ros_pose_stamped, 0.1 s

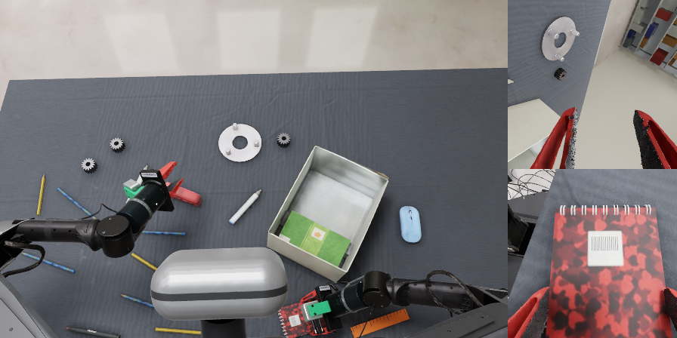R 150 -195 12, -13 63 -76, 98 21 0, 80. L 466 126 273, 79 -40 -46, 56 18 81, 39. Camera 27 -46 1208, 43 -2 -90, -5 -100 0
right_pose: {position: {x: 0.1502, y: -0.1955, z: 0.0118}, orientation: {x: -0.590, y: -0.731, z: -0.218, w: 0.266}}
right_gripper: {position: 0.0803}
left_pose: {position: {x: 0.4665, y: 0.1260, z: 0.2735}, orientation: {x: 0.618, y: 0.590, z: 0.172, w: 0.490}}
left_gripper: {position: 0.0385}

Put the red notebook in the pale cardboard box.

right_pose: {position: {x: 0.1511, y: -0.1970, z: 0.0132}, orientation: {x: -0.589, y: -0.733, z: -0.215, w: 0.265}}
right_gripper: {position: 0.0391}
left_pose: {position: {x: 0.4665, y: 0.1259, z: 0.2736}, orientation: {x: 0.618, y: 0.590, z: 0.172, w: 0.490}}
left_gripper: {position: 0.0395}
